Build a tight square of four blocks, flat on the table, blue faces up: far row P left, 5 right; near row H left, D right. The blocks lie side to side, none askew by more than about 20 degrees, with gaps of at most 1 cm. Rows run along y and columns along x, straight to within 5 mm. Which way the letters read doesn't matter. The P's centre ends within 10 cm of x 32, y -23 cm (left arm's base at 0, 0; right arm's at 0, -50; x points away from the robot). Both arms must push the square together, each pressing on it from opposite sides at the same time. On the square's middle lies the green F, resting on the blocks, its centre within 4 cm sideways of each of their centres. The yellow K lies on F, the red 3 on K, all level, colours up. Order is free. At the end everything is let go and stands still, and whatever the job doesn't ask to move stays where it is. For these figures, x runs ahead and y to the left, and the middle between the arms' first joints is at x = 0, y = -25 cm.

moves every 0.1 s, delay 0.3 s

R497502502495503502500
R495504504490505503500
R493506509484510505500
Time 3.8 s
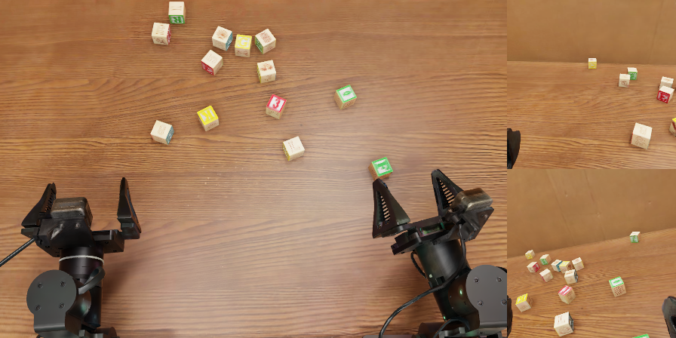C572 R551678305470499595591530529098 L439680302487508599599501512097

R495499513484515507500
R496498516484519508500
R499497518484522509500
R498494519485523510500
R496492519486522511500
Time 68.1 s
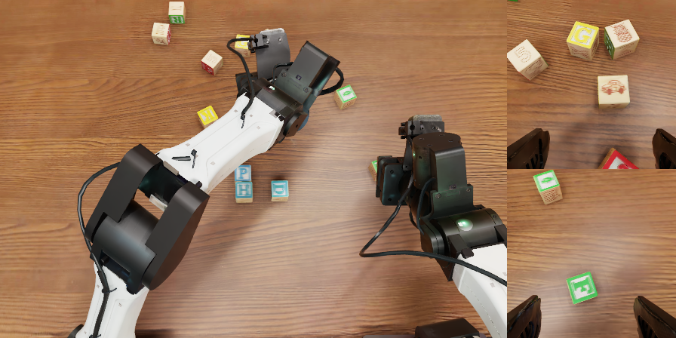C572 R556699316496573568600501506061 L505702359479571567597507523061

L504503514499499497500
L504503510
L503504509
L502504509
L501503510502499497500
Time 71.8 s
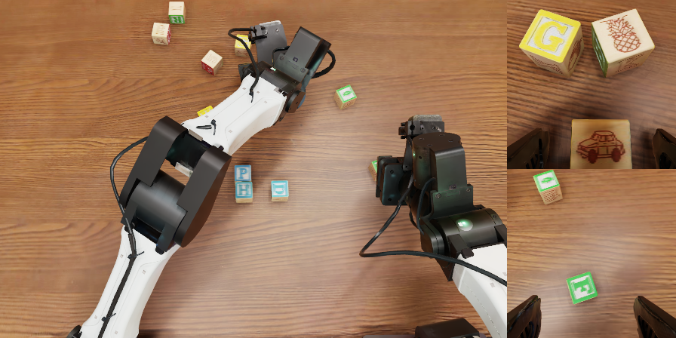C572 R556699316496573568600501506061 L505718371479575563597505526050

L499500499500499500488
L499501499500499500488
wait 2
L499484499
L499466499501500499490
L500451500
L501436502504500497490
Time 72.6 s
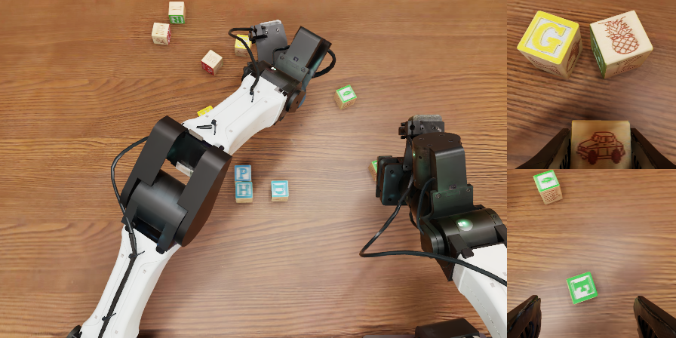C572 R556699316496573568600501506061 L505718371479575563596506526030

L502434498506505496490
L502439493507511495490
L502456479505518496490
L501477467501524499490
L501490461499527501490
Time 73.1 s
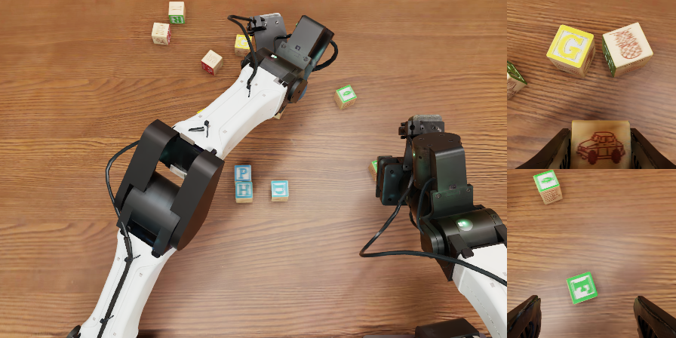C572 R556699316496573568600501506061 L504709369478576561597508524030

L502492460498528502490
L502487458499529501490
L503483458501530500490
L503488457501530500490
L502496458501529500490
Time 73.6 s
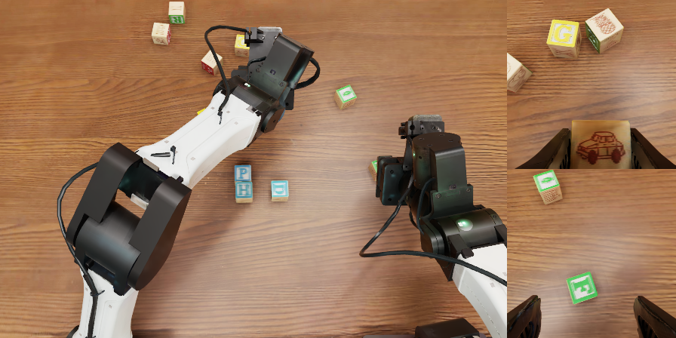C572 R556699316496573568600501506061 L503704358496575566600506500030

L502500468500523500490
L503508476500519500490
L504509483501517499490
L502511483501515499490
L501508485501513499490
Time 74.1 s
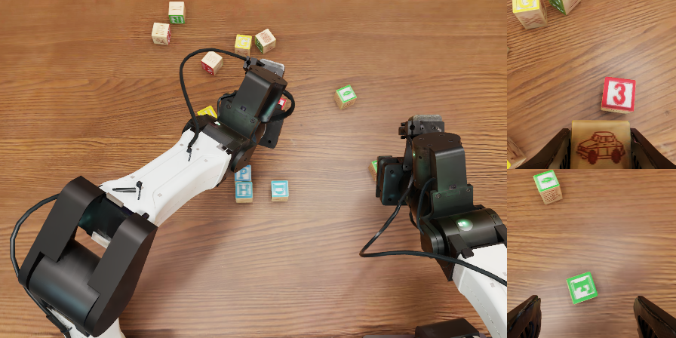C572 R556699316496573568600501506061 L503705344515576564595506471030

L502506488501510499490
L502505491501507499490
L502506493500506499490
L500509493499505500490
L500511492499504500490
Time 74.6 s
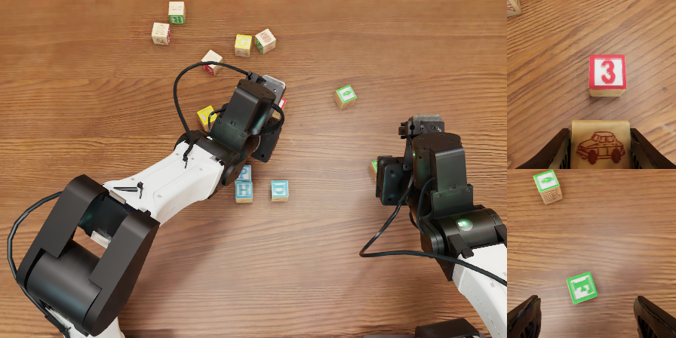C572 R556699316496573568600501506061 L503710341523575563591506459030

L499515491498503500490
L498516491498503501490
L499513491498503500490
L499509491498503500490
L499507492498503500490
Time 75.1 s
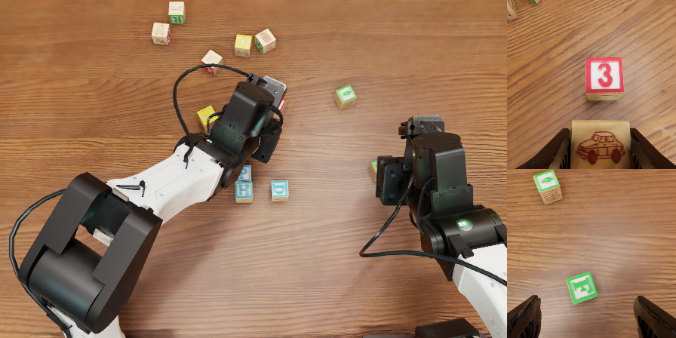C572 R556699316496573568600501506061 L503711341524573563591506458030

L499506492498503500490
L499506492498503500490
L499506492498503500490
L500504493499503500490
L500501496
hold
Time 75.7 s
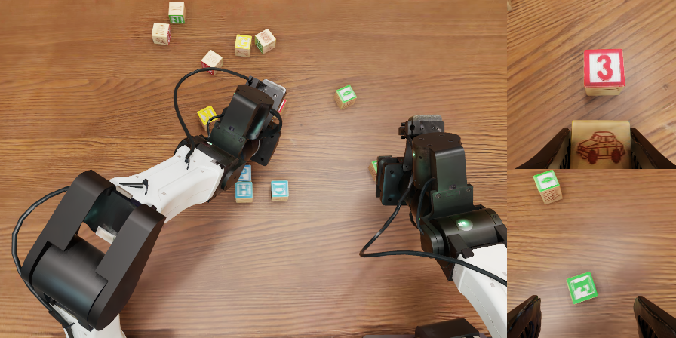C572 R556699316496573568600501506061 L503713340525574562590506458030

L500497500
L500497501
L500497501
L500497501
L500497501
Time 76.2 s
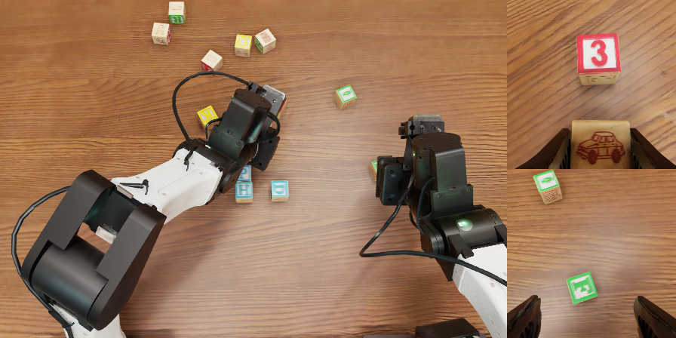C572 R556699316496573568600501506061 L503715339526575561589505455030

L500497501
L500497501
L500497501
L500497501
L500501500
L501504500
L500508500
L500513499
L500515498
L499519497497500502490
L499519496496500502490
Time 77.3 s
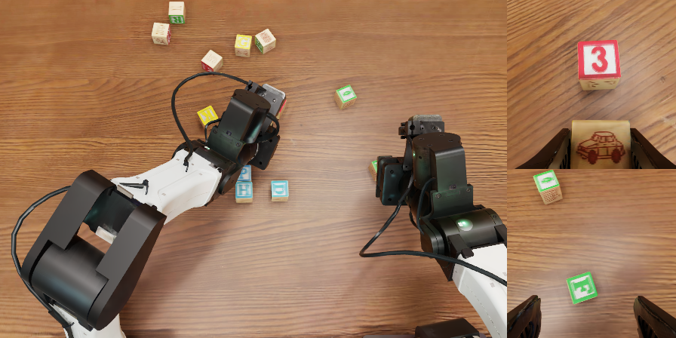C572 R556699316496573568600501506061 L503714340527573563589505455030

L498518496496500502490
L499515496497500502490
L499515496497500502490
L499515496497500502490
L499515496497500502490
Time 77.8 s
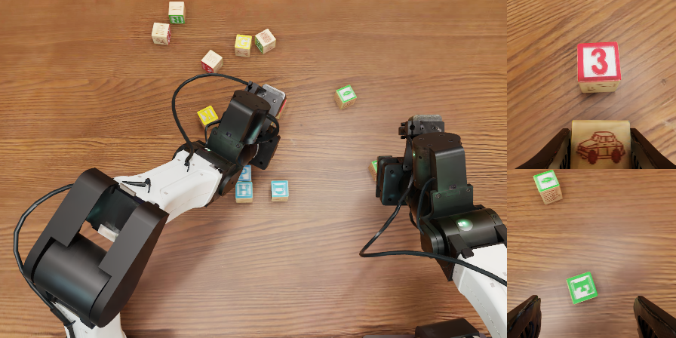C572 R556699316496573568600501506061 L503715340527572563589505456030

L499512496497500502490
L499507498
L500502499
hold
L501501499500500500522
L501501499500500500522
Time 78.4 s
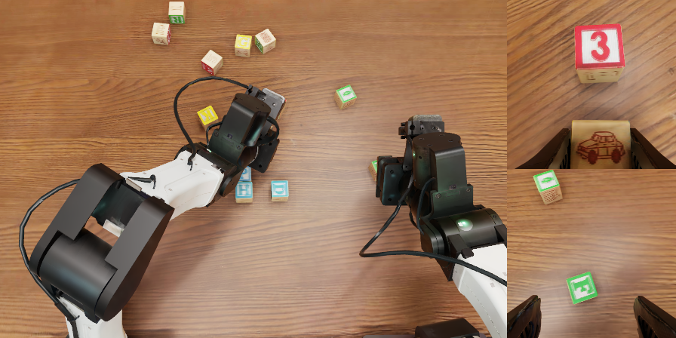C572 R556699316496573568600501506061 L503718339526574561589505455030

L500501499500500500515
hold
hold
hold
L504485501501501499500
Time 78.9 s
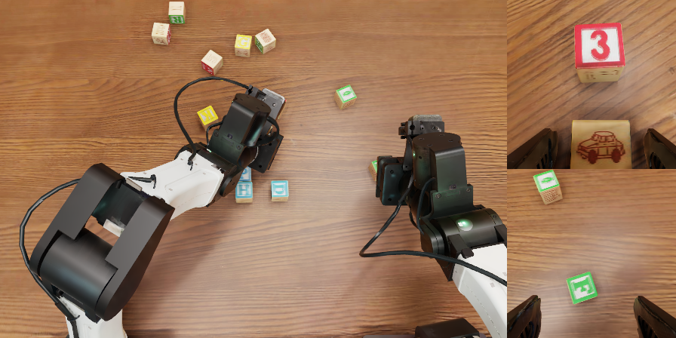C572 R556699316496573568600501506061 L503718339526575561589505455051

L508470502503501498500
L511460504505501497500
R496500501502495501500 L512441507508501495500
R492501502504490503500 L510430508509501494500
R491502501504490503500 L508436509509500494500
R481504501505485504500 L498452506508505494500
R471503505507480505500 L485470500505509495500
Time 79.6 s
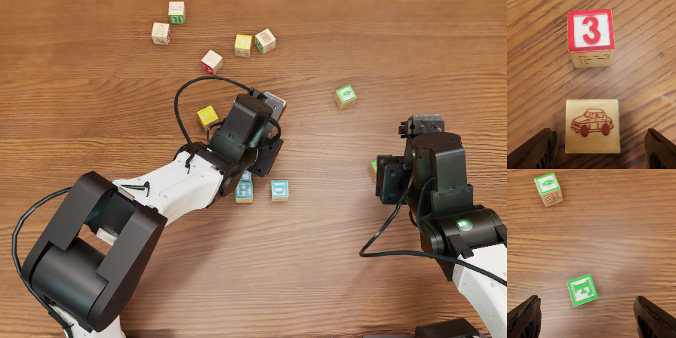C572 R556699317495572569600501507061 L502715336525577558589506454051

R465505506508476505500 L481482490504517496500
R462510504507475505500 L482490483504523496500
R461513502506474505500 L489492478505529495492
R459513501505473505500 L492491476505531495492
R459512501506472505500 L492486476507532494485
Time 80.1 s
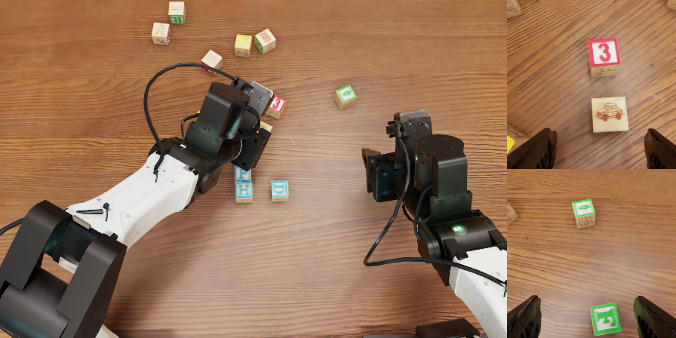C572 R549699322478562575597504525061 L497706335532574559585504448051

R458511500506472506500 L491482477508533493489
R458511498506472506500 L490481476508533492494
R458511498506472505500 L490480476509533492500
R458511497507472505500 L490485476511533491500
R458509498508472506500 L490488478512533490500
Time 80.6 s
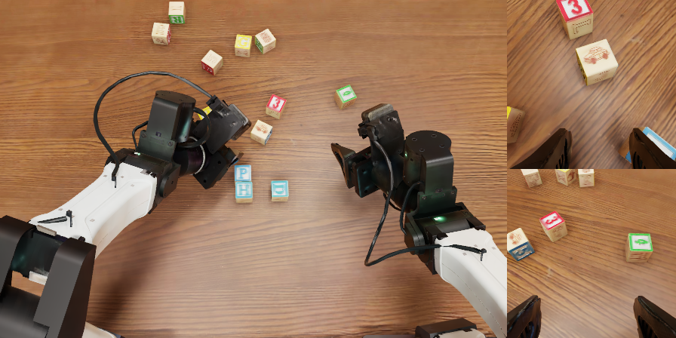C572 R536702327453550573585505552061 L488708326552573544565500424033

R458506500508472506500 L490496479512533490500
R459502502509473506500 L491504480512532490500
R468496502508479505500 L496499492513525492500
R473497501507481505500 L502497501515521492500
R476498502507483504500 L506498506514518492500
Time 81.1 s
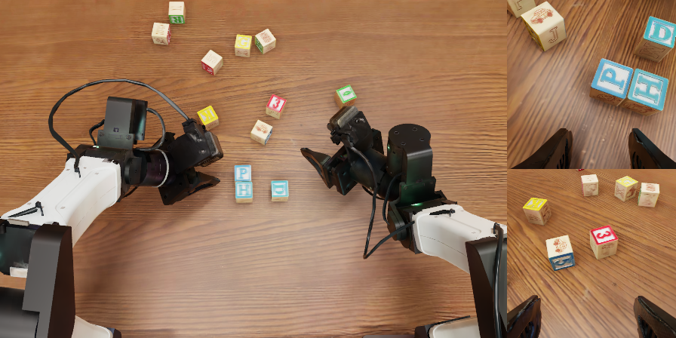C572 R523708330430540559566504575061 L479710315569568522535495406032

R477500503506484504500 L505503505510516493500
R482499500505488503500 L504499505508511494500
R485499500504491502500 L506494509508507495500
R487499501503494502500 L508492510507504495500
R487500502502495502500 L510494510505502496500
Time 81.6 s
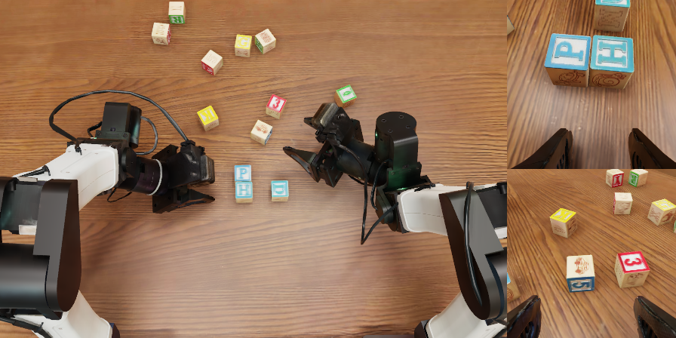C572 R515710332419533548551500586061 L478717310577564508511499401032

R488501502501496501500 L511495509504501496500
R489501503501496501500 L512496506502501496500
R489501504502497501500 L511498503500501496500
R490501504502497501500 L510498501499501497500
R492500502 L508496501499500497500
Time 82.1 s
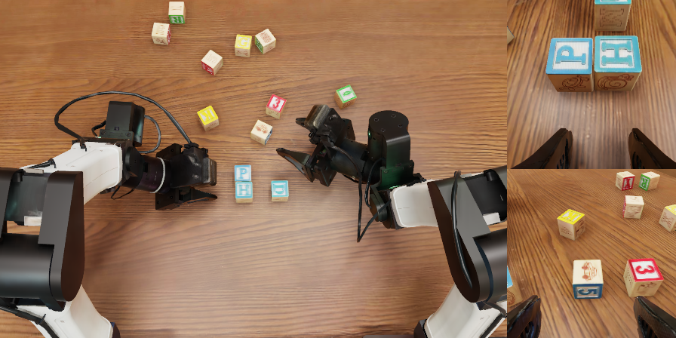C572 R513711332416531545547499588061 L480718312578562509507506400032

R494498503 L507495502500500497500
R495497503 L505495502500500497500
R495497503 L505495500499500497500
R495497503 L505495500499500497500
R496497501 L505495500499500497500
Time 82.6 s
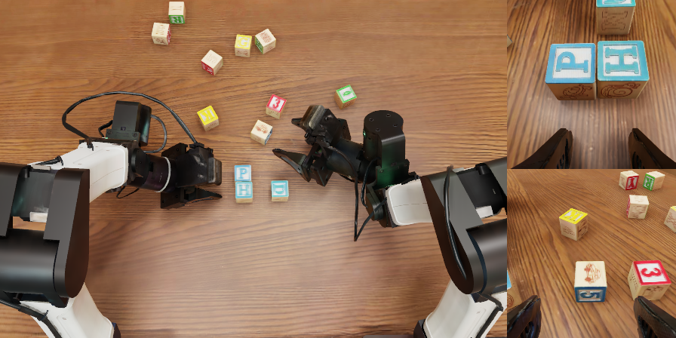C572 R511713332416531544546499589061 L481719313578562509506506400032

R497498500 L504495500500500497500
R498499499 L503496501
L502497501
L501498500
hold
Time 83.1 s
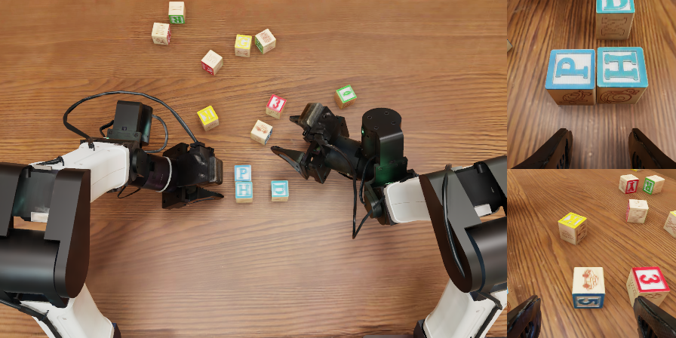C572 R510712333415530544545498589061 L482718313579560509507505400032

hold
hold
R490510505
R481520511
R477528512
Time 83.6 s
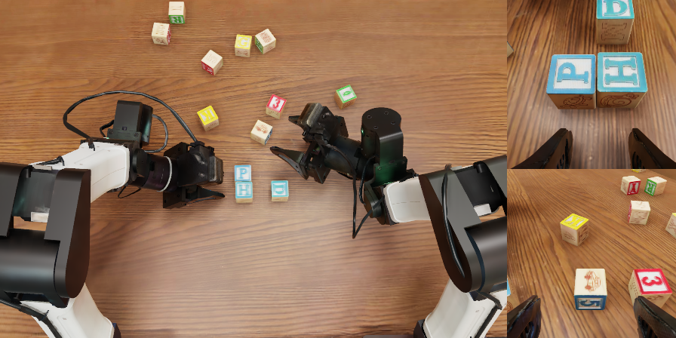C572 R510712333415530543545498589061 L483718313580559509507505400032

R481529513497503499500
R488521512497504500500
R493515511497504500500
R498508508497504500500
R501504506498504500500
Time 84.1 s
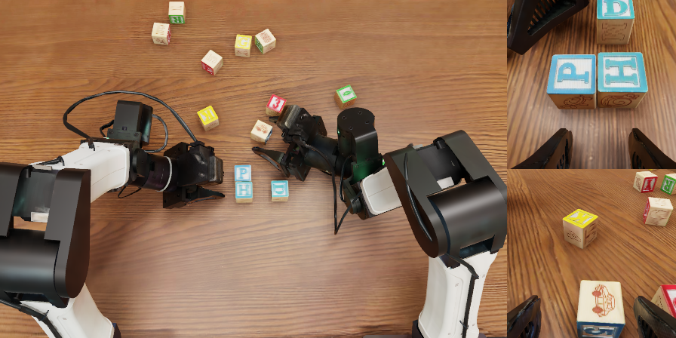C572 R501720336413529540541497591061 L483718313580559509507505400032

R502502504498504500500
R503503503498503499500
R503503503498503499500
R503503503498503499500
R503503502498503499500
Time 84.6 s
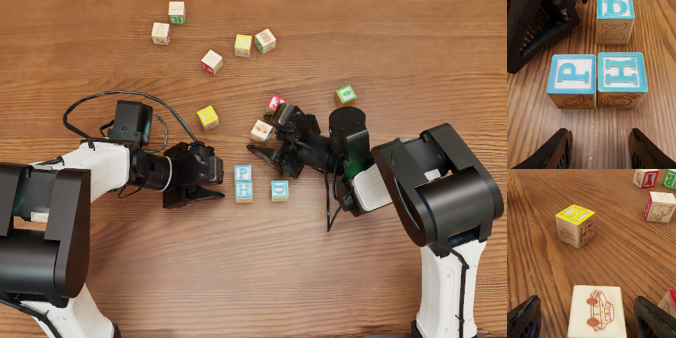C572 R499722338413529541542497591061 L483718313580559509507505400032

R502502501
R501501500499501500460
R501501499499500500460
R500500499500500500477
R500500499500500500488
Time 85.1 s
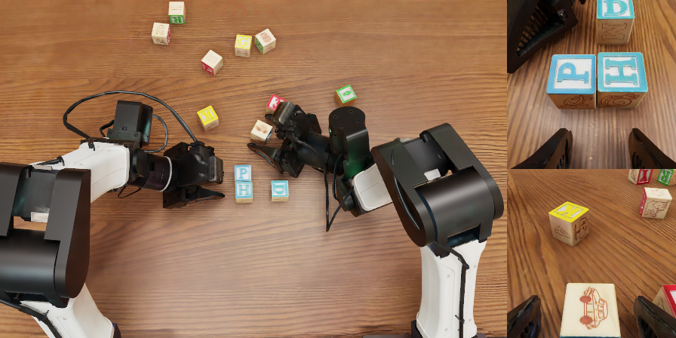C572 R500722339414530542544498590051 L483718313580559509507505400032

R500500499500500500489
R500500499500500500489
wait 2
R500486499499501499490
R499472500497502498490
R500466499492506495490
R501460501491510493490
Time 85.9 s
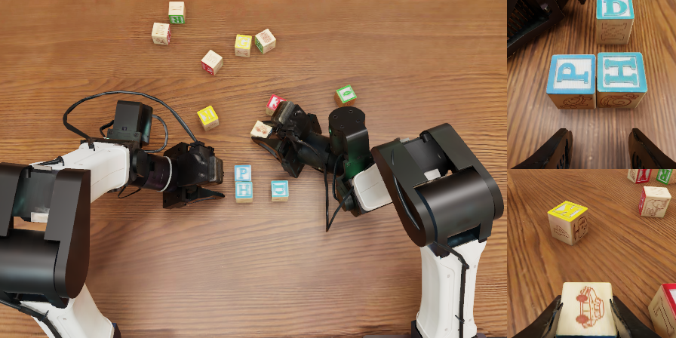C572 R500722339415530543544499590029 L483718313580559509507505400032

R502465504491512492490
R503470508492514492490
R504479509490515491490
R505484508489515491490
R504483510489515491490
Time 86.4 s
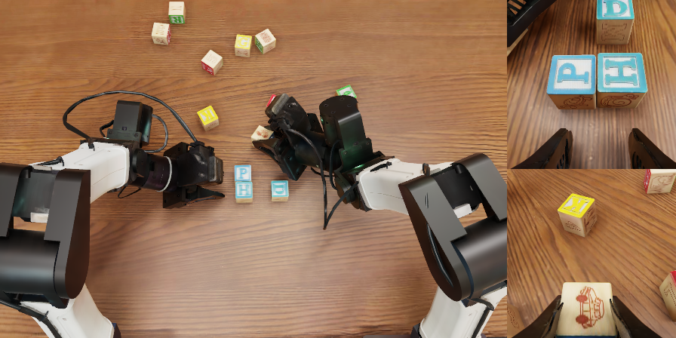C572 R501717333423550540552512584029 L483718313580559509507505400032

R504482510490515491490
R502481510490515491490
R502480509490515491490
R502481510490515491490
R502485509489515491490
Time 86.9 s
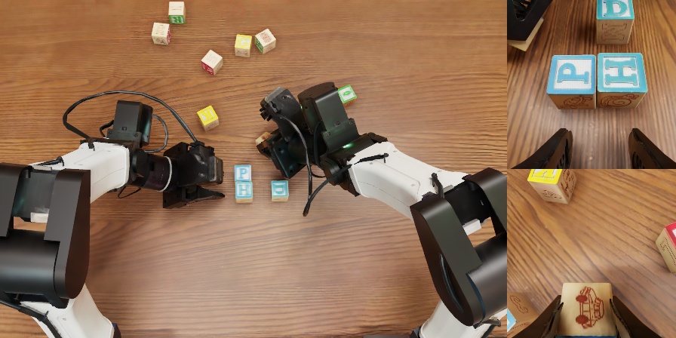C572 R504718330442573535569522570029 L483718313580559509507505400032

R503492508487515490490
R503500505485515489490
R503501504485515489490
R503498504486515490490
R502496505487515490490
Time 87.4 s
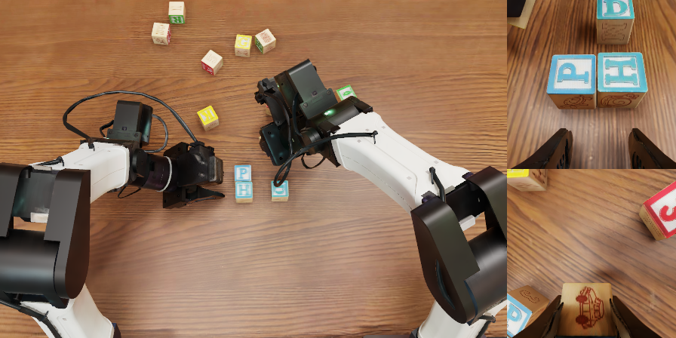C572 R506714329461589524583523551029 L483718313580560509507505400032

R502496505486515490490
R501498503486515490490
R502499502485515489490
R502499501485514489490
R501500501485514489490
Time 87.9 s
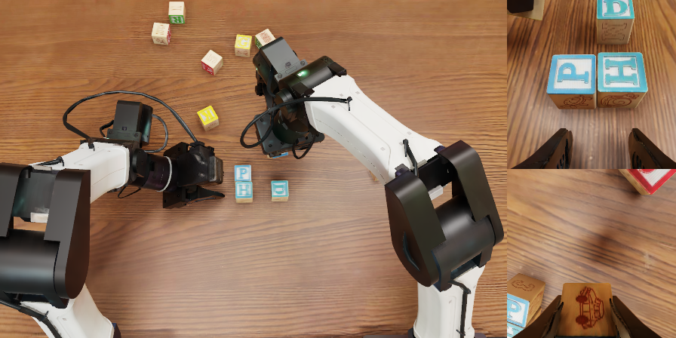C572 R508713326480598504594518530029 L483718313580560509507505400032

R500504499487513491490
R500508497489512492490
R499507497493508495490
R498506497497505498490
R498505497
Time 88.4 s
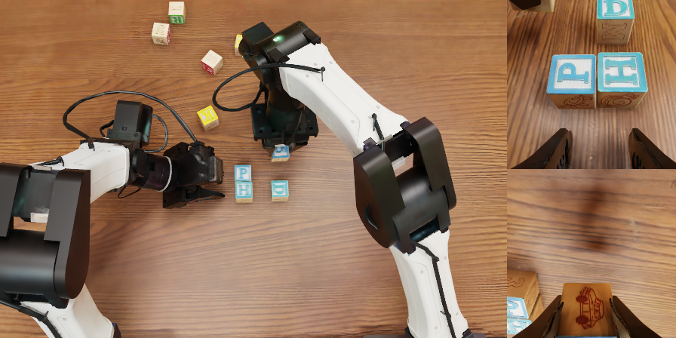C572 R509713324495598482599507510029 L483718313580560509507505400032

R498505495
R500507492
R500505492
R500502492
R499498495
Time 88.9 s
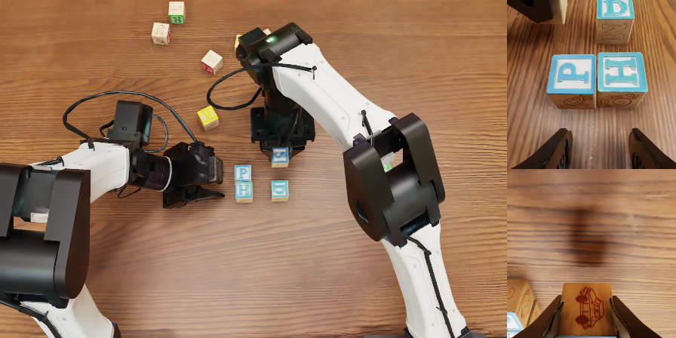C572 R509716322498598478600503504029 L483718313580560509507505400032

R498493498
R497490500502500502490
R498490501502500502490
R498490501502500502490
R498490502503500502490
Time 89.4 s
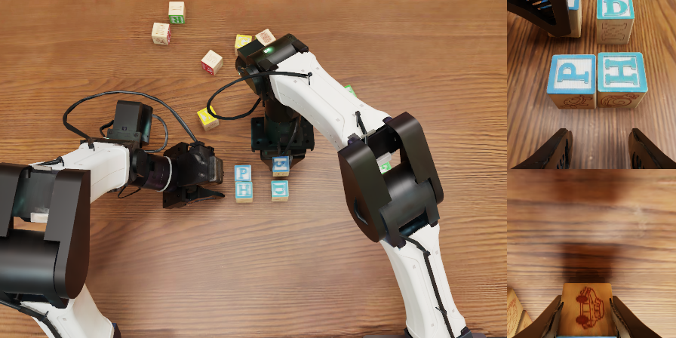C572 R509719320500597476600501504029 L483718313580560509507505400032

R498490501502500502490
R498492501
R499497500
hold
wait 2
R499504495
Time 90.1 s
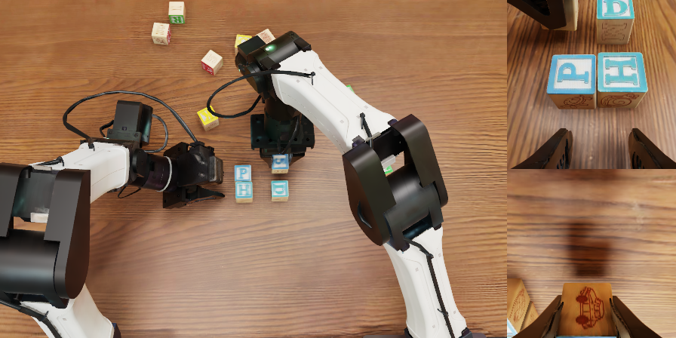C572 R509717320498598478600503504029 L483718313580560509507505400032

R498508491
R498510489
R498510489
R498508493
R499506495
R499504498
R500504498
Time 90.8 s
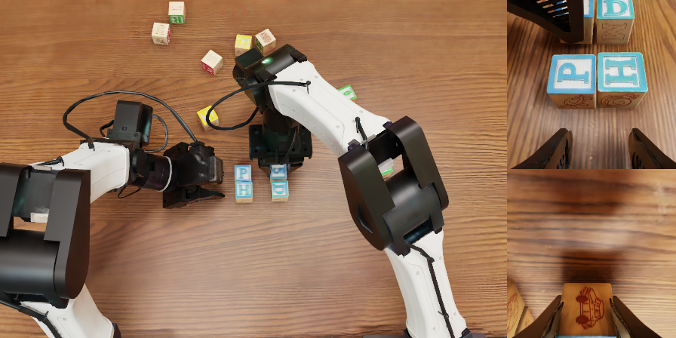C572 R508721317498597477600503505029 L483718313580560509507505400032

R500504498
R500504498
R500504498
R500504498
R500504498
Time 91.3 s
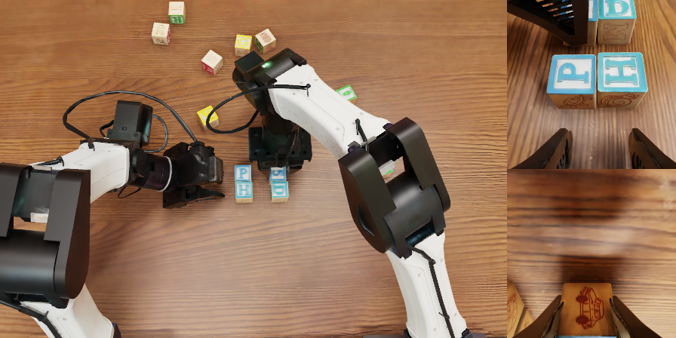C572 R508721316498598478600503504029 L483718313580560509507505400032

R500504498
R500503498
R500503498
R500503498500500500524
R500503499500500500524
R501501499499500500515
R501499503
R501499504
R501499504
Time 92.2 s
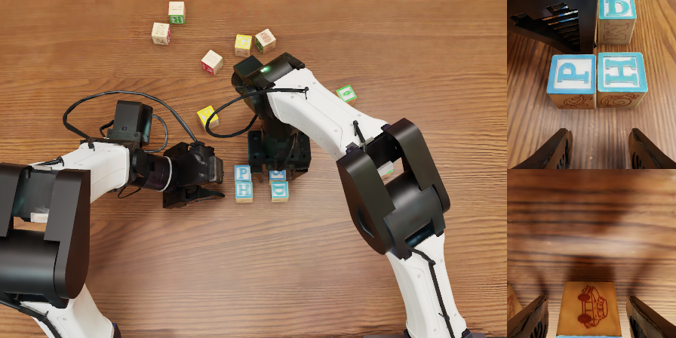C572 R507722315498597478600503504052 L483718313580560509507505400032

R499487507502500500500
R498475510502500501500
R502462514503501501500
R507456516503503501500
R510467512505498504500
R509480509508493507500
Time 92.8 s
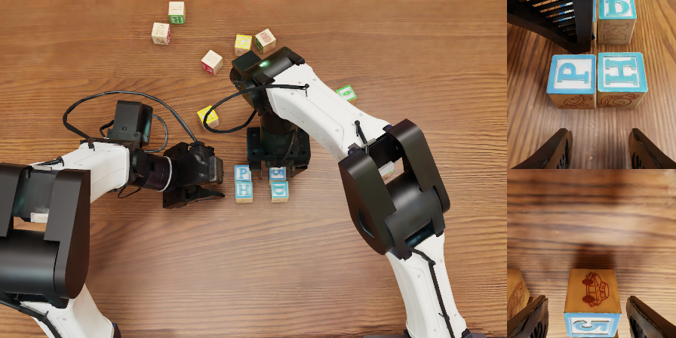C572 R507718316498597477600503504052 L483718313580560509507505400032

R507489501511486510500
R506494495511481511500
R507495493511478511492
R506496494512477512492
R508496495512477512485
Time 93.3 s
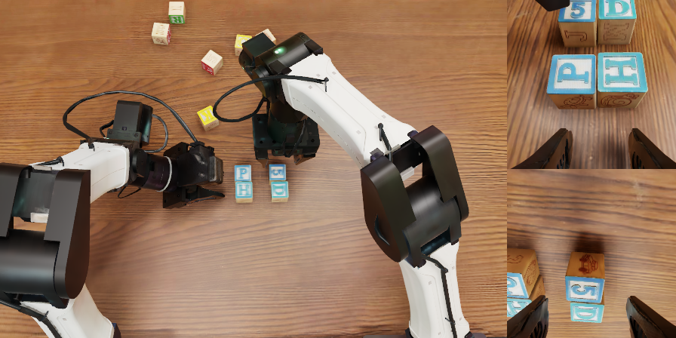C572 R509711318492599485599509510052 L483718313580560509507505400032

R510496496512477512489
R511496497512477512493
R510497496512477512500
R510497496512477512500
R509498495512477513500
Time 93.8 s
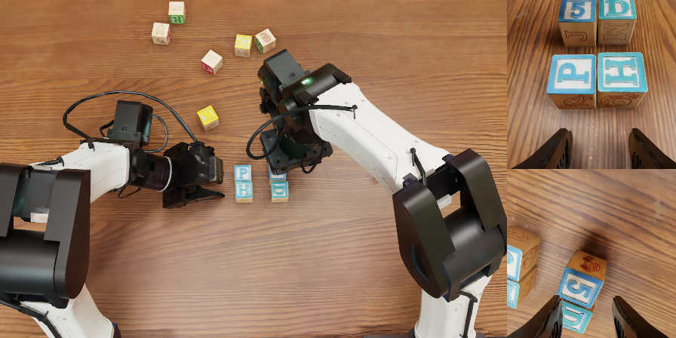C572 R511712317479598498591520537033 L483718313580560509507505400032

R509498495512477513500
R508498494512477513500
R507497494512477513500
R507497494513476513500
R506497494513476513500
